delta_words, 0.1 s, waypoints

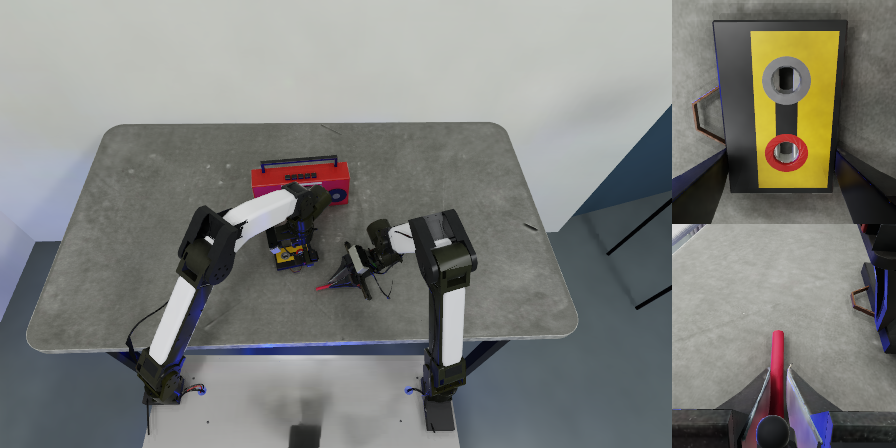R 17 971 461, -82 51 -26, -30 1 95, 9. L -63 966 550, -1 100 -1, -25 0 97, 64. Camera 981, 2 83 56, 100 -3 0

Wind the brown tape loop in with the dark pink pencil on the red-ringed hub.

R right 0 tipaway 0 close 9 L up 2 tipaway 0 close 41
